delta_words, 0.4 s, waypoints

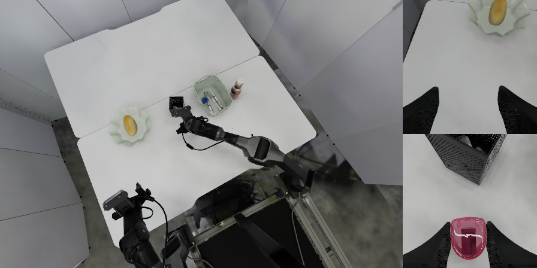R -53 845 265, -23 91 34, 85 2 52, 35. L -257 703 -55, -38 76 52, 81 0 59, 64. Camera 924, 2 97 24, 100 -2 0

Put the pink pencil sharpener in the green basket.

R right 65 up 40 away 57 tipnear 1 ccw 1 tipright 1 close 35 L right 0 tipaway 0 close 1
